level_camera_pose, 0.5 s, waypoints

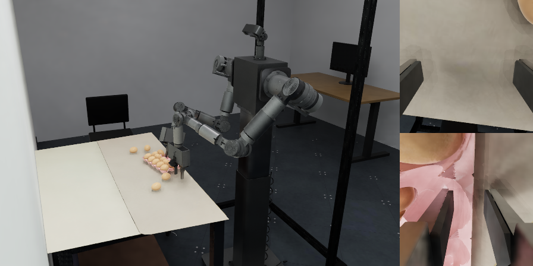R -186 852 1946, -23 89 -39, 73 42 54, 19. L -108 838 1674, 0 100 -1, -55 1 84, 58. Camera 876, 0 34 94, 100 0 0
R453713736477589461573542554019 L473710669500600499445501584058

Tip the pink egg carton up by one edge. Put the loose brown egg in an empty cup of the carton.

R453713737477589461573542554018 L458698671499600500445500584058
